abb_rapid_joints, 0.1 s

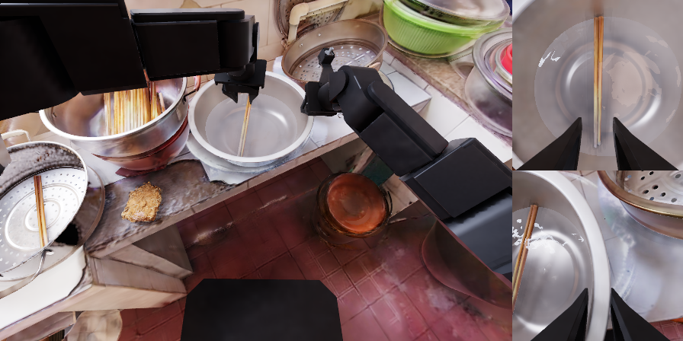R joints -38 21 43 -86 -49 -28 65, 653 -104 93, 46 31 -83, 21 -95 -23, 22. L joints 76 -16 -94 79 95 57 -61, 644 59 132, 17 -2 -99, -10 -100 0, 31. Torso joints 60. Base. Camera 217 26 520, 50 0 -86, 1 -100 0
T_ROB_R: MoveAbsJ [-37.8,20.6,43.4,-85.6,-48.8,-27.9,65.0], vmax, fine, tool0;
T_ROB_R: g_MoveTo 22.0;
T_ROB_L: MoveAbsJ [76.3,-15.9,-94.0,78.9,94.7,57.3,-61.1], vmax, fine, tool0;
T_ROB_L: g_MoveTo 31.4;
Set_torso [60.0];
Set_base [0.0,0.0,0.0];

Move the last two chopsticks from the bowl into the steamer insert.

T_ROB_R: g_MoveTo 19.2;
T_ROB_L: MoveAbsJ [75.0,-15.5,-94.0,77.0,94.3,56.0,-59.4], vmax, fine, tool0;
T_ROB_L: g_MoveTo 33.2;
